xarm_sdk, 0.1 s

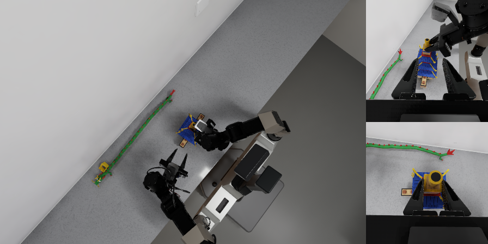R 359 -9 270, 80 9 -60, 12 -99 1, 32. L 318 133 365, 26 -93 -26, -96 -27 1, 45. Camera 294 142 1303, 11 -12 -99, -75 -67 0
right.set_servo_cartesian([358.8, -8.6, 270.3, 178.9, -53.2, 7.5])
right.set_gripper_position(273)
left.set_servo_cartesian([317.8, 133.3, 365.5, 178.6, -75.0, -73.2])
left.set_gripper_position(386)

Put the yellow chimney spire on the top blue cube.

right.set_servo_cartesian([357.8, -8.2, 271.4, 179.0, -53.2, 7.5])
right.set_gripper_position(390)
left.set_servo_cartesian([317.9, 133.2, 365.4, 178.5, -75.0, -73.1])
left.set_gripper_position(385)
